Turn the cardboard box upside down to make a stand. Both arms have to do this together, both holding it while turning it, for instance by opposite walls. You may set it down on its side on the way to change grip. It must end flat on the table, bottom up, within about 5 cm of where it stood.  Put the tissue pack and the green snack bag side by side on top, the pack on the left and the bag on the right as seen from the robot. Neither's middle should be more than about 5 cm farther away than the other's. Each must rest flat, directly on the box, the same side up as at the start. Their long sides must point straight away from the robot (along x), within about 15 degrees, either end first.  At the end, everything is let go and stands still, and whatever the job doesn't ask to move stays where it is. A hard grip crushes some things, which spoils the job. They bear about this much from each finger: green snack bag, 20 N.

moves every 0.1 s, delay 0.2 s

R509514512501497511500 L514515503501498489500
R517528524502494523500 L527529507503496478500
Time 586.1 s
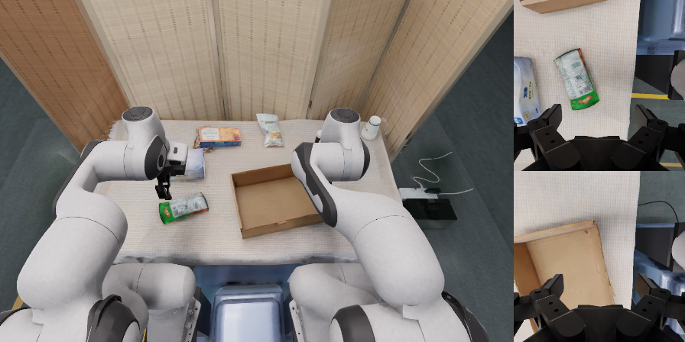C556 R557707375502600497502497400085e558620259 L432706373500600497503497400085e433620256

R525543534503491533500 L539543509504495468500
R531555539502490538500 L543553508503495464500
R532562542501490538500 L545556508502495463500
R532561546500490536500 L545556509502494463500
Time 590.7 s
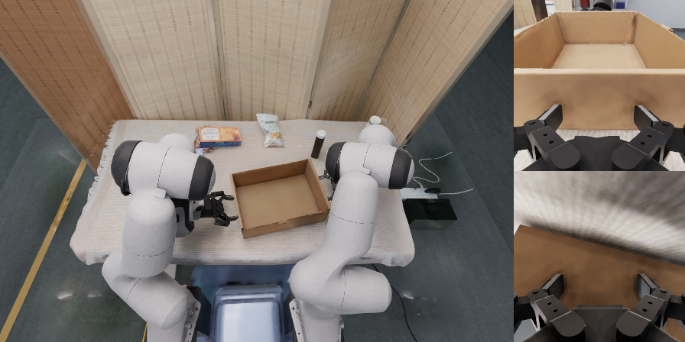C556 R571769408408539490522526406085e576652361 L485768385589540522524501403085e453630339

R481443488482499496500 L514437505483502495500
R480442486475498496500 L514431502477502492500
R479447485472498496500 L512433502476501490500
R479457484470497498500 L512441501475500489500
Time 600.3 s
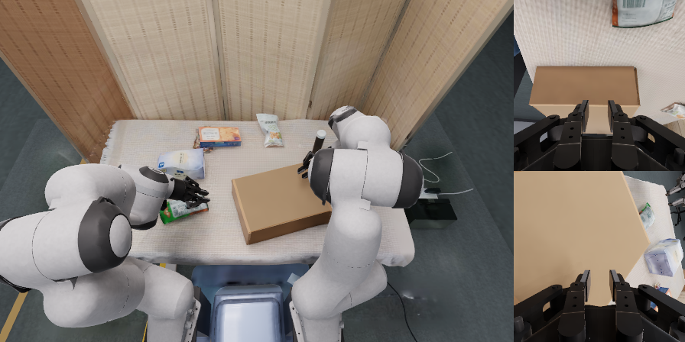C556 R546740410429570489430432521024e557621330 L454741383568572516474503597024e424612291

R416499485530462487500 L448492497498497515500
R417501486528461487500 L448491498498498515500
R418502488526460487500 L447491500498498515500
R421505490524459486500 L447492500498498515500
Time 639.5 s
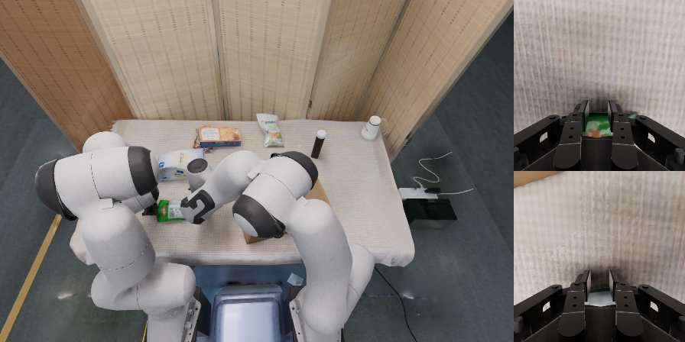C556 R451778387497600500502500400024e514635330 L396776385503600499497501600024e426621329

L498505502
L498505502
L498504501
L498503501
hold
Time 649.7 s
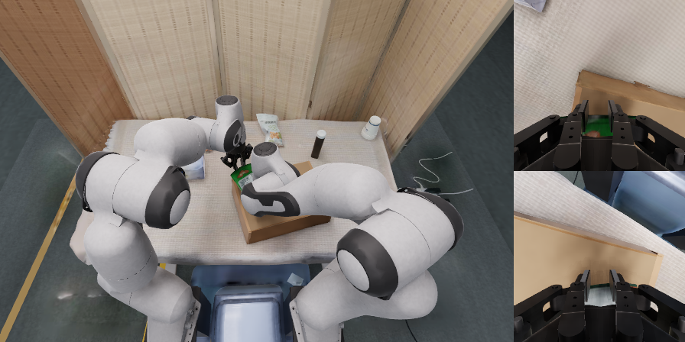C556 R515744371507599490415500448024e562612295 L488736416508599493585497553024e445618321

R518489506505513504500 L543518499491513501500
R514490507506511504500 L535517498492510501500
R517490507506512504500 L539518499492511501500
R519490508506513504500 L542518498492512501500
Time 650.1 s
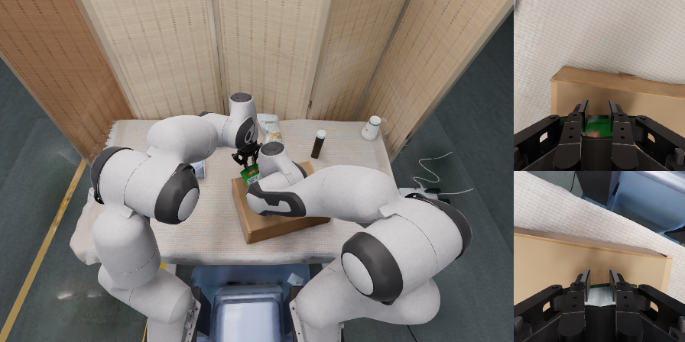C556 R521743370507599488410501457024e564612292 L499736418508599492590496543024e449621325

R515490508506510503500 L534518497492510502500
R518490508506511503500 L538518497492511502500
R519490509506512503500 L540519498491512503500
R515490510507510503500 L531519497492510503500
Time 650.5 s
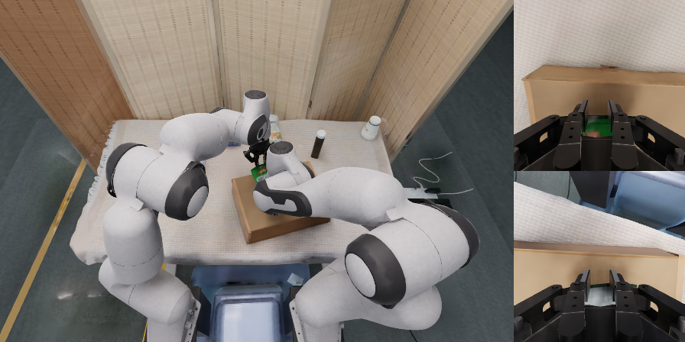C556 R526743369506599486406501467024e565612290 L510736419508599490594496533024e453624330

R520491511507510503500 L535521497492510504500
R523493511507510503500 L537524497492511504500
R519492511507508503500 L528524496493509504500
R523496512507508504500e502502484 L530528497493509505500
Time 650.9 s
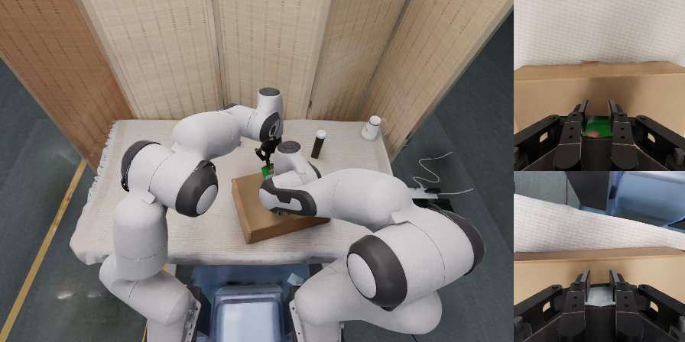C556 R532744369506599485403502476024e566612289 L521736421508599487597495525024e457628334

R526499513507507503500e500501487 L531531497492508505500
R525505513507506503500 L527536497492507505500
R521510514507504503500 L522541497493506505500
R515512515508501503500 L513541498494505505500
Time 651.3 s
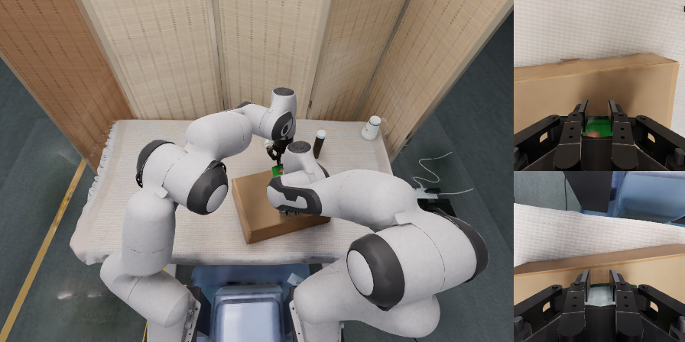C556 R539745369505598483401502485024e566613288 L533738421508599485598495518024e462633338

R511513516508500503500 L505539498494504505500
R507513516507499503500 L498535499494503505500
R505512515507498503500 L494531499495502505500
R505510512506498502500 L492527502495502505500
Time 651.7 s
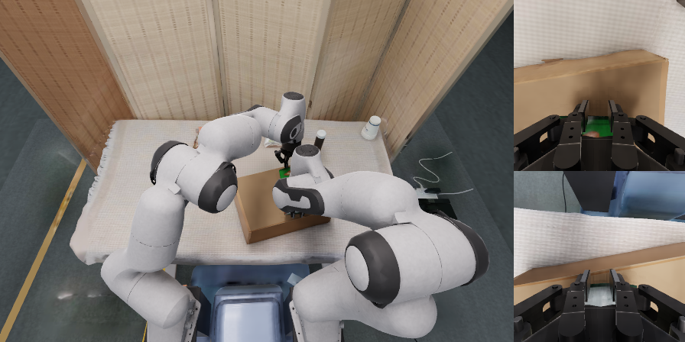C556 R543748368503599484401501489024e566612288 L540744422507598483599495514024e467639342

R504508508506498502500 L490524504496502505500
R504506503506498502500 L490521509496502505500
R505504497506498502500 L489519514496502505500
R505501493506498502500 L488516517497502504500
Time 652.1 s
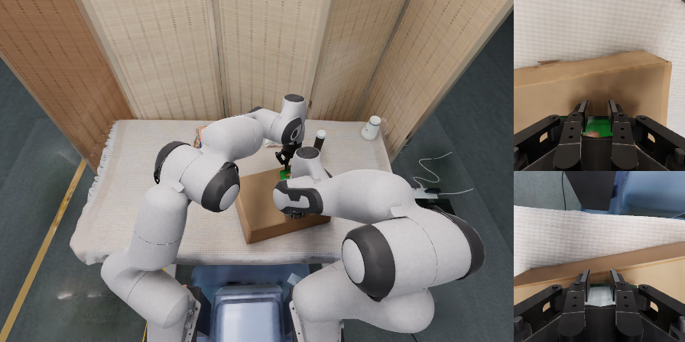C556 R543750369503599484401501489024e565612290 L540747422507598482599496514024e468641344

R505498489505499502500 L487514521497502504500
R504488487505499503500 L487504522498502504500
R504478485504499503500 L486495523499501504500
R503467484503499502500 L485483523499501503500
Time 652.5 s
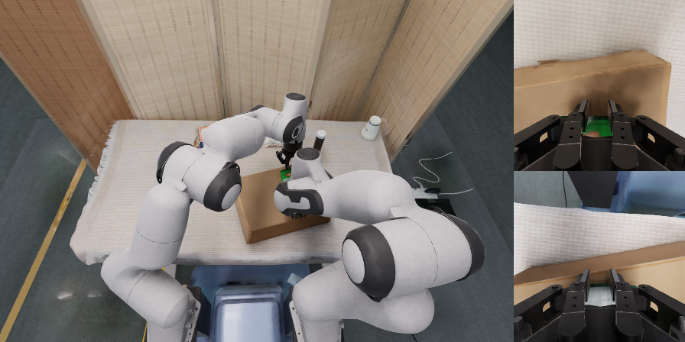C556 R544750369503599486401502488024e565612289 L541746422506598480599497514024e469643345

R503459483503499502500 L484476522500501503500
R503468483 L483483521
R503481483 L482492520
R504494483 L481502519
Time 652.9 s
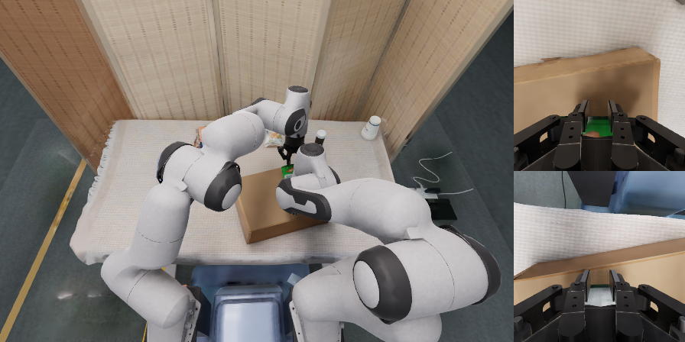C556 R544742369502599489401500488024e569614281 L542739423505598478599498513024e469643345

R504504482 L481508519501500503500
R504509481 L481511519501500503500
R504509481 L482510519
R504508483 L487509516
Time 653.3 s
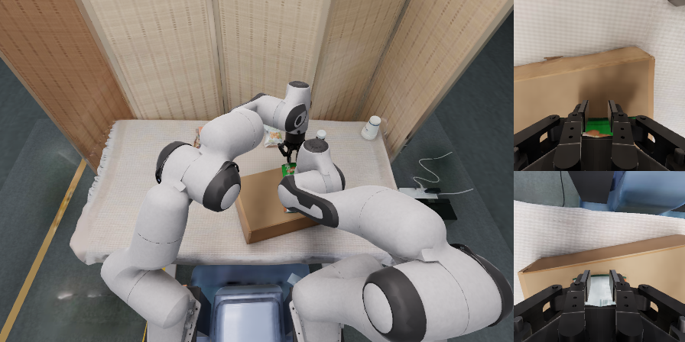C556 R544736370500600491401499488024e571615274 L541736424505598479599498513024e468643345

R503505487 L494507511
R501501493 L501504506
R500498497 L505501502
R499497501 L505499499
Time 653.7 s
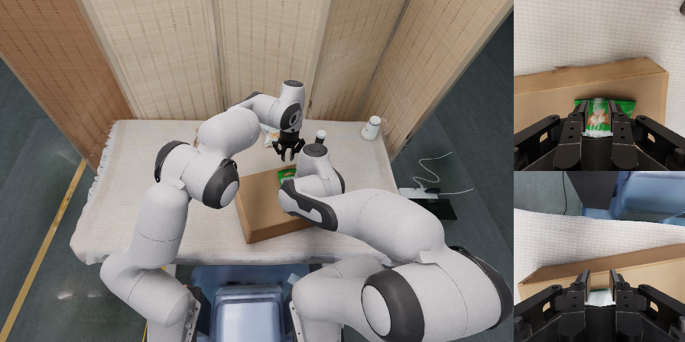C556 R545739365502599489401501488024e571616273 L536739428503598479599500513024e467644347

R499498502 L504498498
L502498498
L500499498
hold
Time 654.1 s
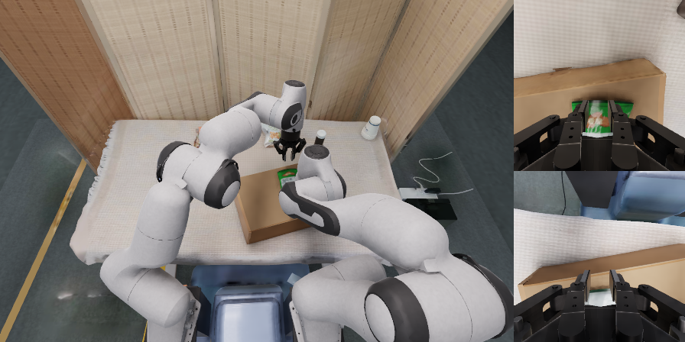C556 R545738365501600490401500488024e572616270 L537739429503598479599500512024e468645347

L498500499
L498500499
L498500499
L498500499
L498500499
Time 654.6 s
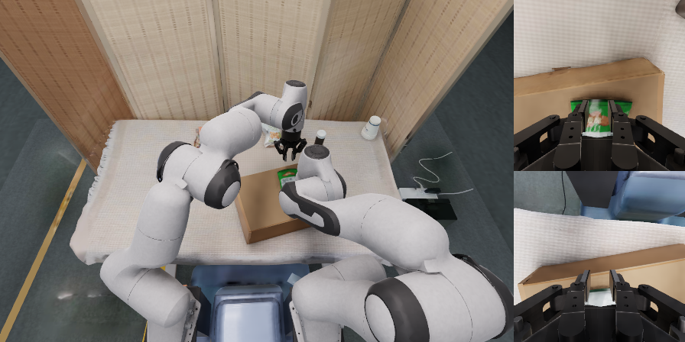C556 R545738365501600490401500488024e572617270 L538739428503598479599500512024e468645347

L498500499
L498500499
L498500499
R496498505499486501521 L490496500500503499521
R491493509499473503521 L483491500501508497521
R485489514500462504520 L474487501502512496520
R481485519500457505507 L468483501503515495508
R478484523500455504500 L462481500504516494500
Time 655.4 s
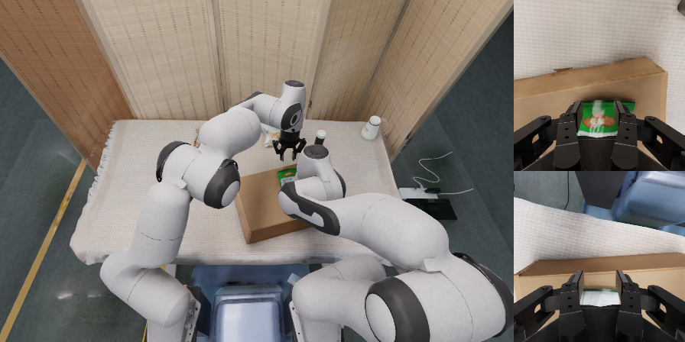C556 R544738365501600491404498472042e572616271 L536739429502598479600499509041e467644347

R476485525499454504500 L459482498504516494500
R474487528499453503500 L455484497504516494500
R472489529499453503500 L452487496504516494500
R470491532500453503500 L449489496504517494500
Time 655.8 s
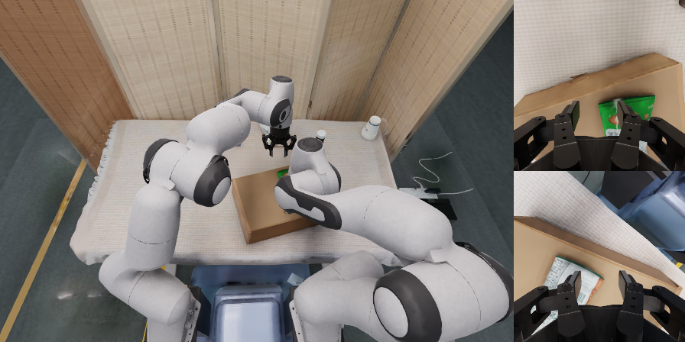C556 R537734370499600492428494431045e575616276 L525735430503598481600495494045e461638344

R468493533500453503500 L447491496504517494500
R466495536500453503500 L444492496504517494500
R463496538500454503500 L443494496505516494500
R460498540501454503500 L441495496505516494500
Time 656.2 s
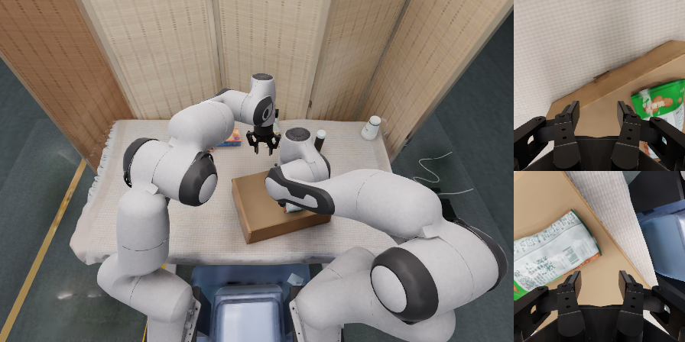C556 R529731377499600493470493405045e574614285 L509732431505598483597492478045e454631340

R456499542501454504500 L439495496505516494500
R454500543501454505500 L437495497505516494500
R453500544501454505500 L436495498505516493500
R452500545501455505500 L435495499505516493500
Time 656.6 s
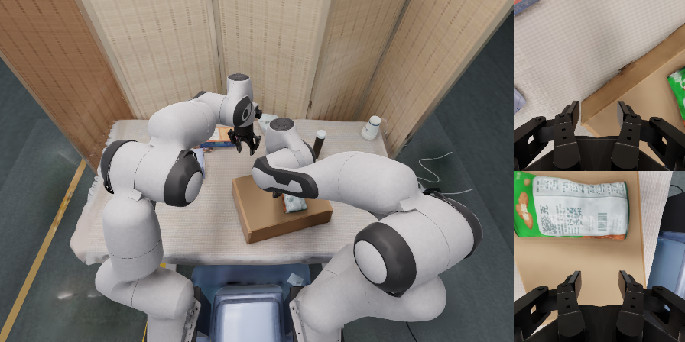C556 R519730386500600493520493402045e568613296 L490732431506599486592489462045e447626335

R451500546501455504500 L436496499505515493500
R451500547502455504500 L437496499505515493500
R450500547502454504500 L438496499505515493500
R450499546502454504500 L439495499505515492500
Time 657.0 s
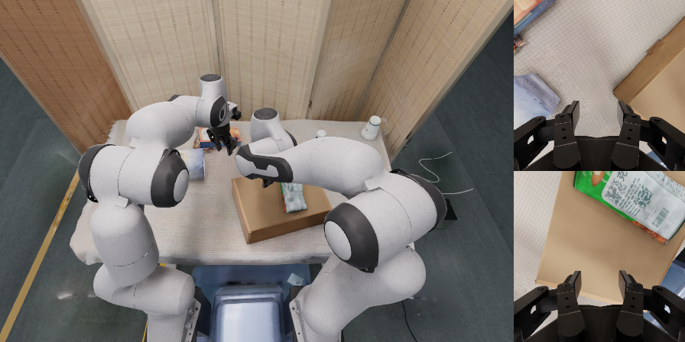C556 R506730396499600493564496424045e557613306 L468732431506599488584488447045e440622331

R450498546502454504500 L440495500506515492500
R450498544502454503500 L441495501506515492500
R450497542501454503500 L441495502506515492500
R450497540501454503500 L443496502506515492500
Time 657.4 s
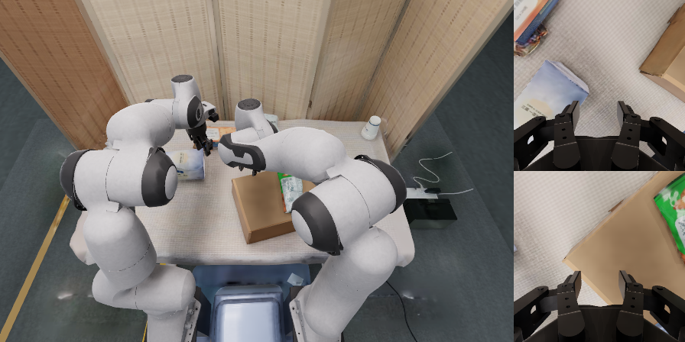C556 R494731408498600496593500464045e543616315 L447732431508599490573487433045e435620328

R451497540501455503500 L444497503506514493500
R453499540501455504500 L446499504507514493500
R453500539501455504500e476526535 L448501505507515493500
R455502538501454504500e479527536 L450504506507515493500
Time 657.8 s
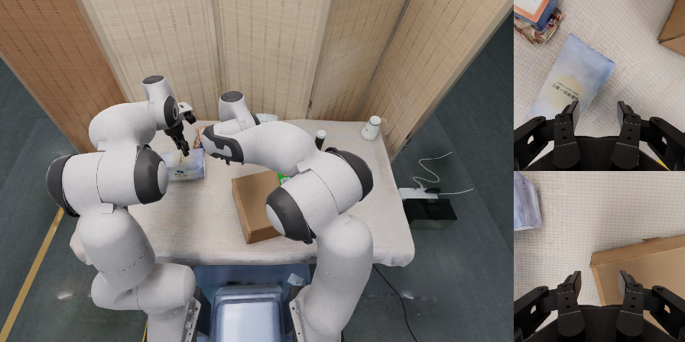C556 R481732418499600497599501513045e532622322 L426732431510599492561487422045e430620327

R456504536500454504500 L452507507507515493500
R459506535501454503500 L454512509507515494500
R460507534502454503500 L456517511507515494500
R461509532502454503500 L459522513507514494500
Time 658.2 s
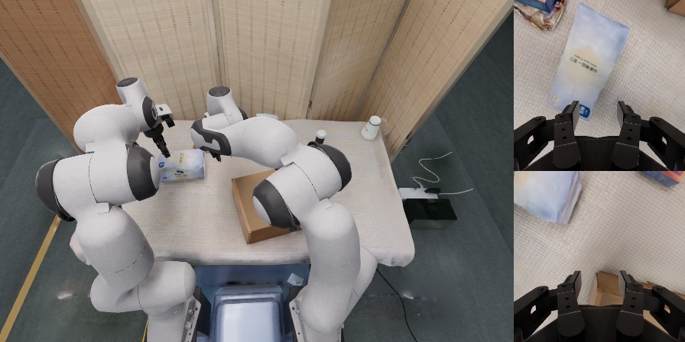C556 R470735427498600498581503559045e526629331 L409732430512599494548489413045e426620327

R462510530502454503500 L461524514507514494500
R466511529503453502500 L465525516507514495500
R469512528503453502500 L467525517508515495500
R473513525504453502500 L471525518508515495500
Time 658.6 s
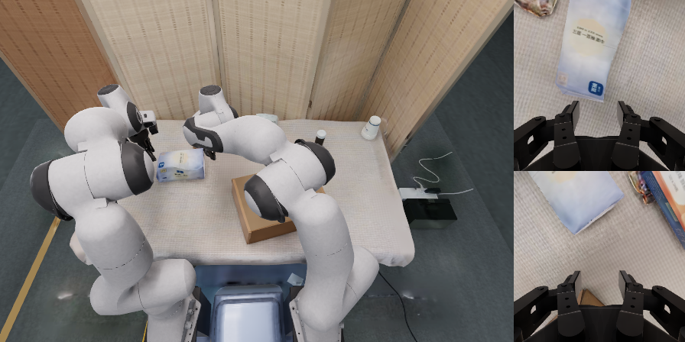C556 R461741434496600498544504590045e521637339 L395737428514599497533492406045e422622329

R474513523504454502500 L474525517508515495500
R480505518503468501500 L483518517506510496500
R484497514503482501500 L492511516505505496500
R488491511502492501500e502507508 L499505517504502496500
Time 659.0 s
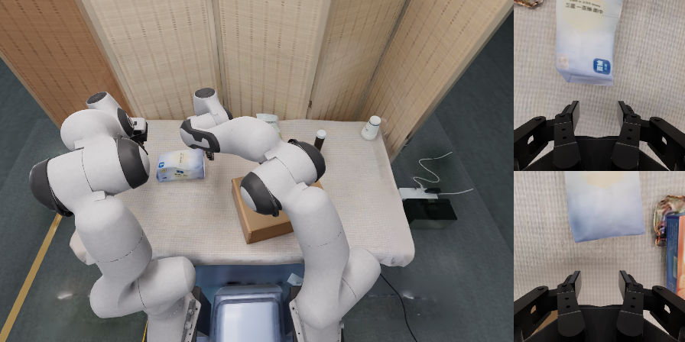C556 R455748439496600498497502600045e519644346 L385744429516599499518496402045e418625333

R490486508502497501500e504502505 L503501516504501497500
R491485506 L503500515504500497500
R492486506 L503501514504500497500
R494488504 L501502512503500497500
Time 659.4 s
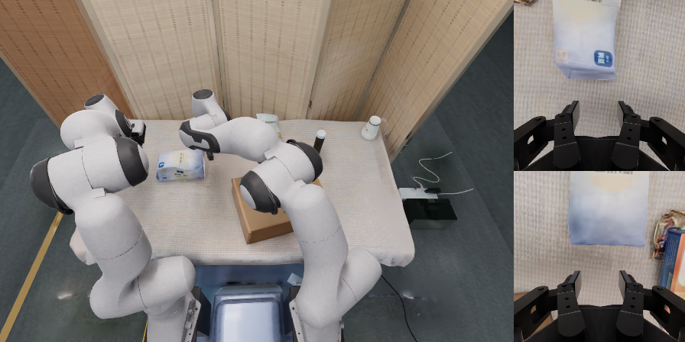C556 R453750441496600498486501599045e518647348 L384746429517599499515497401045e417626335

R496493501 L500503508
R498497500 L498503504
L499502502
R500502499
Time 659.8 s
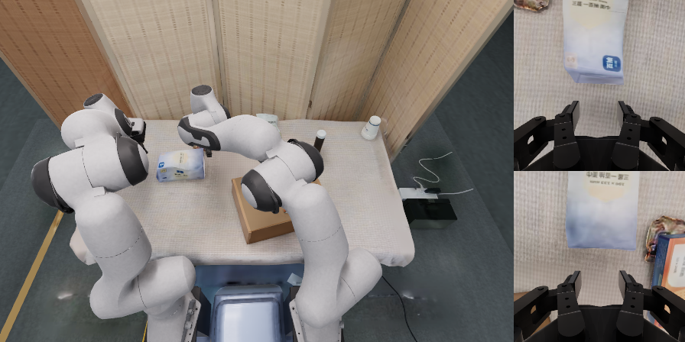C556 R452746443495600499485500599045e519647349 L384746432519598502515499401045e417627336

R500502499
L501498499
L501498498
L501498498
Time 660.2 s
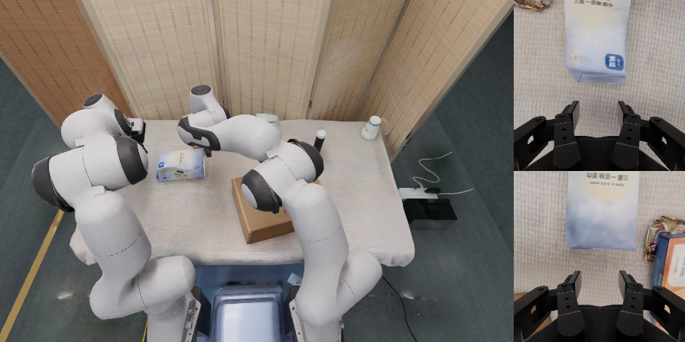C556 R451746443495600499485500599045e519647349 L384747433519598502515499401045e416627337

L501498498
L501498498
L501498498
L501498498
R499515500 L501513498
R498530500 L501528498
R497540501 L501540499
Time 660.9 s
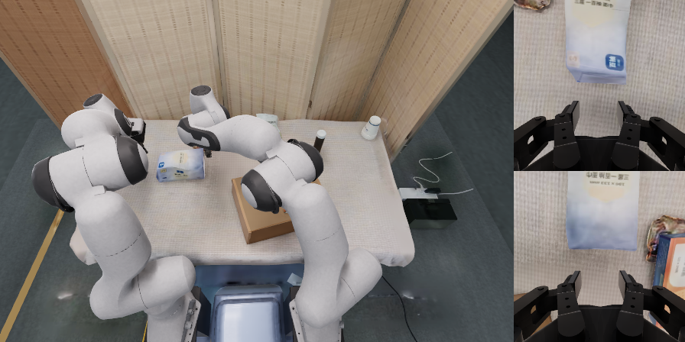C556 R452747442495600499486500599045e519648349 L384747433519598502515500401045e416628337

R495544502 L503546499
R494540502 L504545501
R493531502 L504538502
R493518503 L503526502
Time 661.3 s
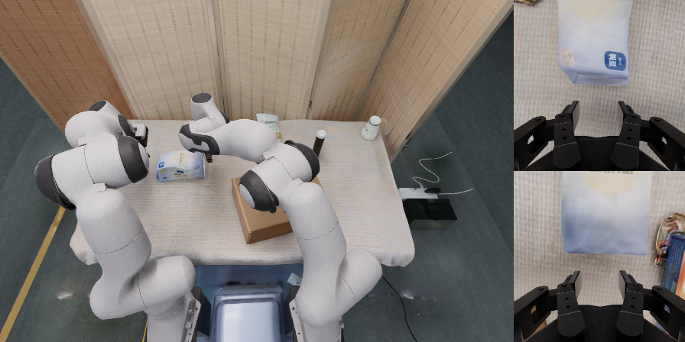C556 R451757442496600498486502599045e517651351 L385755432519598503515500401045e415629340

R489507504 L506515503
R486500504 L508508503
R484498504 L510504503
R484499504 L511504503
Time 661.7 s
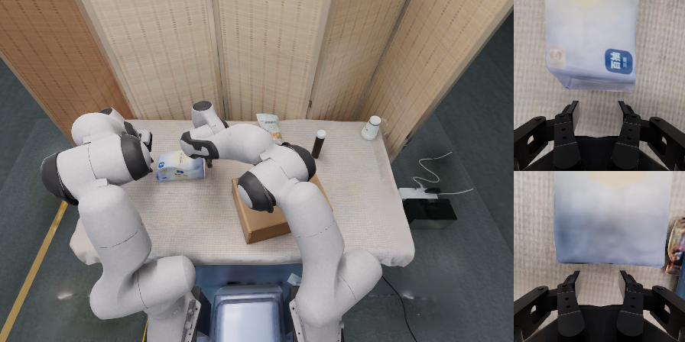C556 R450764441496600497486502599045e516655352 L386762433519598502515499401045e414632343

R485501503 L511505502
R486502503 L512505501
R487503503 L512506500
R489502503 L510505500
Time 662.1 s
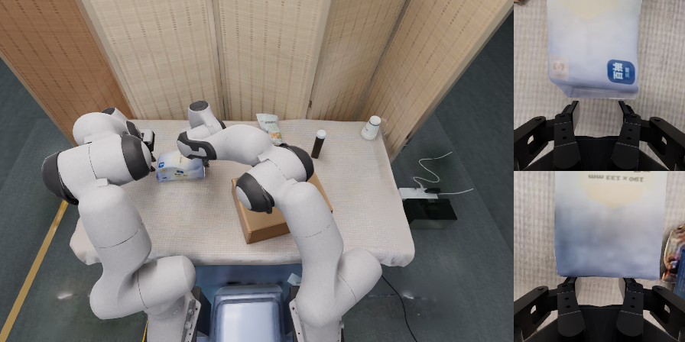C556 R447764441495600498486501599045e515656352 L389762434520598503514500401045e415633343

R490502502 L509505499
R491501501 L509505499
R491501500 L509505499
R491501500 L509504499
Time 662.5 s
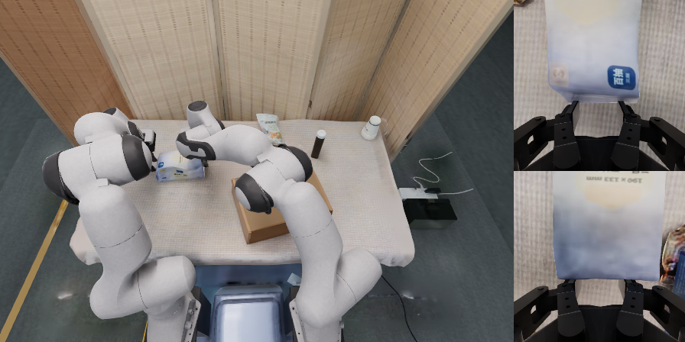C556 R446764441495600499486501599045e514657352 L389763434520598503513500401045e415633343

R492501500 L509504499
R493501500 L509504499
R493501500 L508503499
R493501499 L508503499
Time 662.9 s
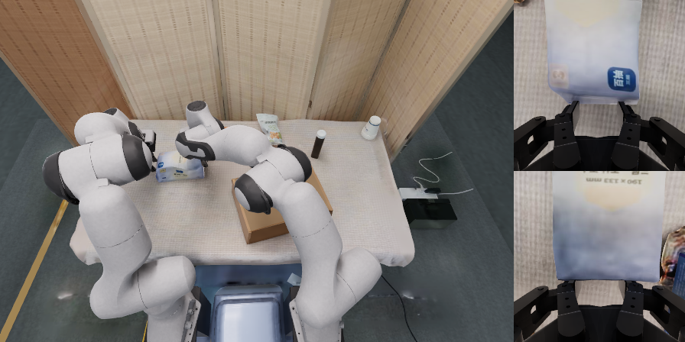C556 R445764442496600499486500599045e514658353 L390763434519598503514500401045e415633343

R494501499 L508503499
R494501499 L508503499
R494501499 L508503499
R494501499 L508503499
R494501499 L508503499
R494501499 L508503499
R494501499 L508503499
R492499498 L510502499
R490498498 L512500499
R490490498 L512493499
R490483498 L512485499
R490474498 L512476499
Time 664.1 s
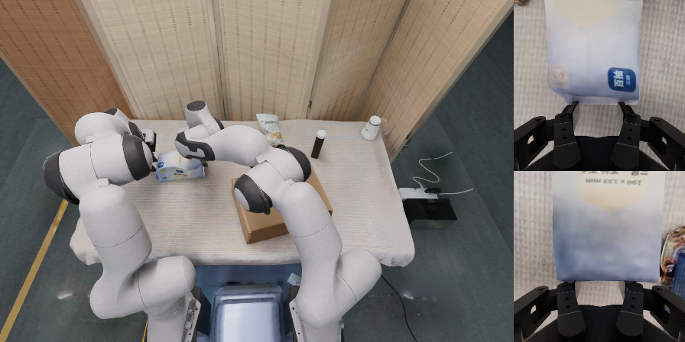C556 R445764442496600499486500599045e514658353 L390763434519598503515500401045e415632343

R490466497 L511467499
R489468496 L511468497
R490473494 L511473496
R490483492 L512483495
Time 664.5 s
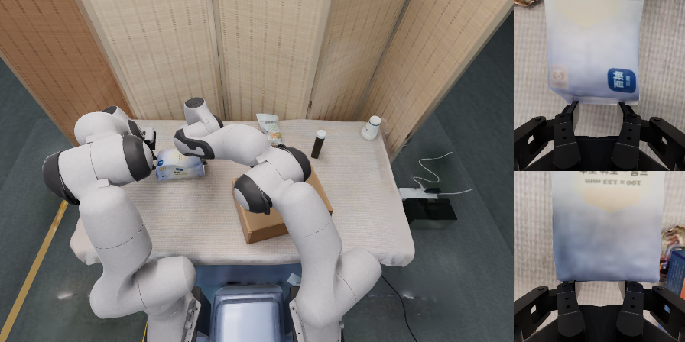C556 R445760443497600499486500599045e514658352 L390760435519598504516501401045e416631342

R490493491 L512493494497501500500
R491498491 L512499494497501500500
R491498491 L512498494497501500500
R490498492 L511497496497502500500
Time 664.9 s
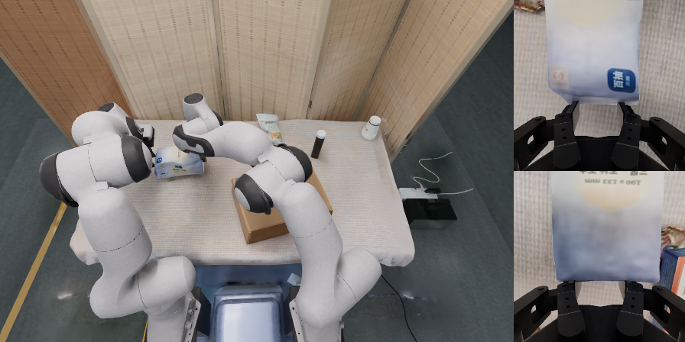C556 R445757443497600499486500599045e514656352 L390756435519598505516502401045e417630341

R490497492 L511496497
R490497492 L511496497
R490497492 L511496497
R490497492 L511496497
R490497492 L511496497
R490496493 L511496498
R490496493 L511496498
R490496493 L510496498
R490496492 L510496498
R490496492 L510496498
R490496492 L510496498
R490487492 L510486498
R490478492 L510477498
R490460492 L510459498
R490443492 L511442497
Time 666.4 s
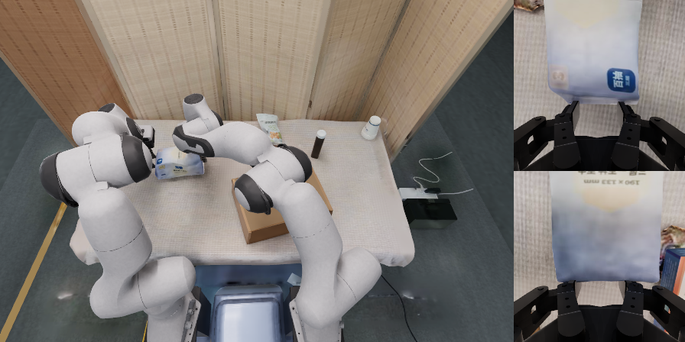C556 R445757443497600499486501599045e514656352 L390757434519598505516501401045e417630340

R493433488500502503500 L514433497498503500500
R497431484500503503500 L517430496498505500500
R504438476500507503500 L523437494498509501500
R509447470500510503500 L529446493497512501500
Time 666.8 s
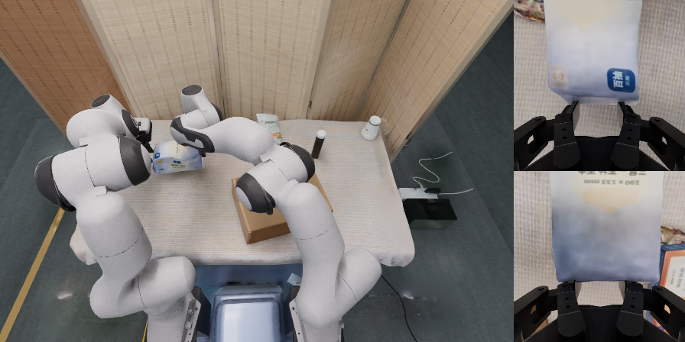C556 R445745444497600499487500599045e516652350 L390745435519598505515502401045e418626336

R516460462500513503500 L535459492496515501500
R521468456500516503500 L541467491496518500500
R523476451500518503500 L545476491496520500500
R523482449501519504500 L547480491496522500500
